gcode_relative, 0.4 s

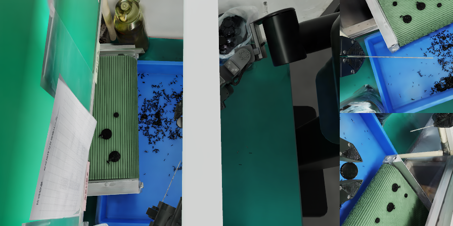R 313 -2 254, 61 54 -57, 68 -73 3, 31. L 370 240 335, 25 -7 -97, -88 39 -26, 1. Camera 345 203 1122, 0 -25 -97, -100 -2 0

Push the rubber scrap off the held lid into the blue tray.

T1 G91 G1 X-5.3 Y-11.7 Z0.1 A0.9 B0.5 C-3.0 S20.5
T2 G91 G1 X-0.4 Y0.2 Z-0.5 A0.0 B0.0 C0.0 S0.0
